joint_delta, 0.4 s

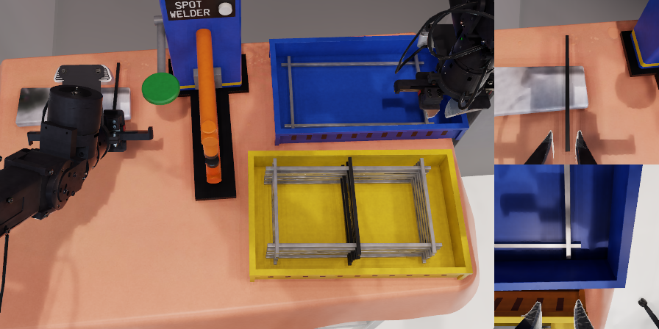R joints -3 122 101 -66 -1 0, 417 -330 88, 0 0 -100, -7 -100 0, 22. L joints -20 103 56 4 -12 -11, 447 174 81, 71 -6 -70, -8 -100 1, 16. Camera 1 -3 868, 41 -4 -91, -8 -100 1

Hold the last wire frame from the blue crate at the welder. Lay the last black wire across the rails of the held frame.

R480694806384499475500 L500500500500500500499
